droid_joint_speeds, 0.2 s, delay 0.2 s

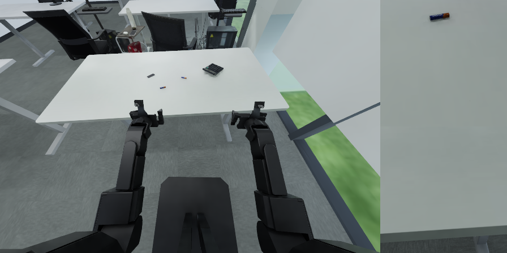R joints 5 5 -2 -106 -6 1 32, 550 -234 112, 93 1 -36, 0 -100 -1, 99. L joints -4 -5 2 105 6 0 -32, 557 232 113, 94 0 -35, 0 -100 1, 99. Torso joints 40. Base. Camera 218 23 545, 50 2 -87, 1 -100 -1

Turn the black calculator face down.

[0.00, 0.00, 0.00, 0.00, 0.00, 0.00, 0.00, 0.01, 0.00, 0.00, 0.00, 0.00, 0.00, 0.00, 0.00, 0.01, 0.000, 0.042, 0.028, -0.04]
